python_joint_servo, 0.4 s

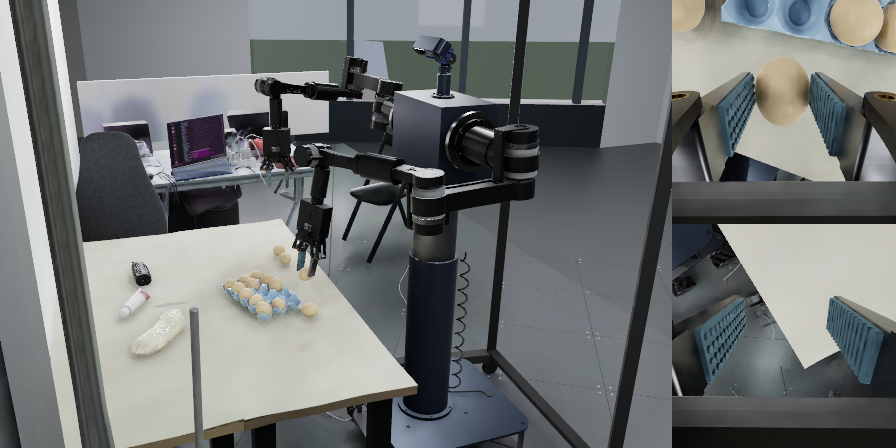R joints 9 8 -98 92 99 -44, 378 -497 204, 0 -1 -100, 87 -50 0, 56. L joints 4 91 -62 100 -83 89, 438 29 97, 16 -3 -99, 45 -89 10, 38. Camera 941 1678 867, -32 -88 -34, -94 34 0
right.servo_j([0.164, 0.146, -1.713, 1.612, 1.732, -0.761])
right.gripper.move(0.056)
left.servo_j([0.061, 1.587, -1.082, 1.753, -1.444, 1.558])
left.gripper.move(0.038)

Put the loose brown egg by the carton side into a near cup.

right.gripper.move(0.058)
left.servo_j([0.071, 1.579, -0.700, 1.435, -1.385, 1.481])
left.gripper.move(0.034)
